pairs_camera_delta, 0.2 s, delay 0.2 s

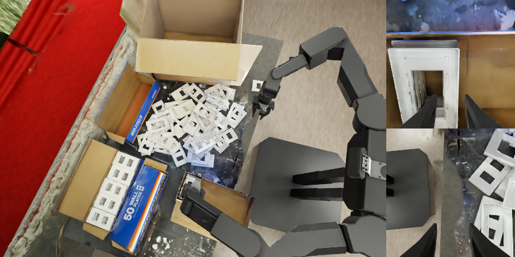R 317 -61 1181, -18 73 66, -94 -32 10, 36. L 4 305 1155, 6 13 99, 93 36 -10, 33. Camera 1263, -1 -26 -97

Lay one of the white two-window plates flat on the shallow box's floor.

R: position x=+0 y=+0 z=+0 grip=-1 | L: position x=-1 y=-1 z=-12 rotation rx=-0.6 ry=+0.0 rz=-0.1 grip=+1
